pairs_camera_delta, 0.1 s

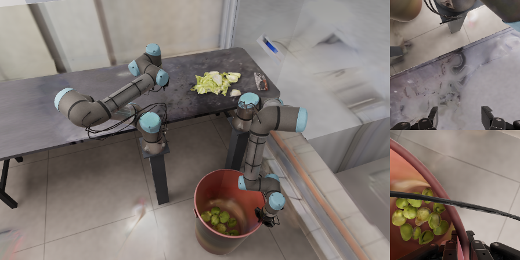R 388 543 1496, -7 64 77, 64 62 -45, 16. L -227 -261 1589, -3 52 85, -100 -7 1, 64. Camera 1251, 2 -66 -75

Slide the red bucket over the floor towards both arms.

R: position x=+7 y=+0 z=+9 rotation rx=+1.2 ry=+0.0 rz=-0.3 grip=-15 | L: position x=+0 y=+0 z=+0 rotation rx=+0.0 ry=+0.1 rz=+0.0 grip=+1
